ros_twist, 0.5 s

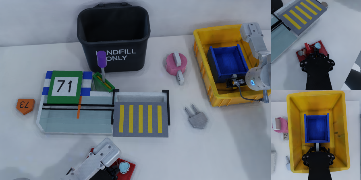R 639 -325 26, 46 4 -89, 7 -100 -1, 10. L 401 24 23, 46 -53 -71, -76 -65 0, 2. Camera 203 -19 744, 51 -2 -86, -4 -100 0

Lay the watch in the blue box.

right_twist: {linear: {x: 0.001, y: -0.001, z: 0.105}, angular: {x: 0.00, y: 0.00, z: 0.01}}
right_gripper: {position: 0.000}
left_twist: {linear: {x: -0.041, y: 0.011, z: 0.030}, angular: {x: 0.00, y: 0.00, z: 0.00}}
left_gripper: {position: 0.000}
